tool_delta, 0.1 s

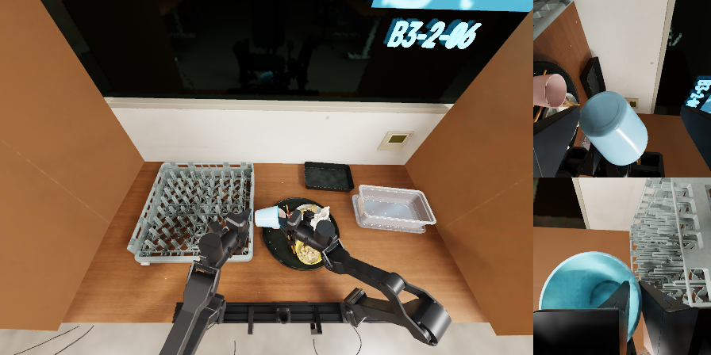R 54 685 351, -83 10 55, 12 99 0, 6. L -51 632 324, 50 15 85, 9 -99 12, 86. Camera 901, 2 78 63, 100 -2 0

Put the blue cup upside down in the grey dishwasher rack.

R497495501503499506494 L496499499499499496500
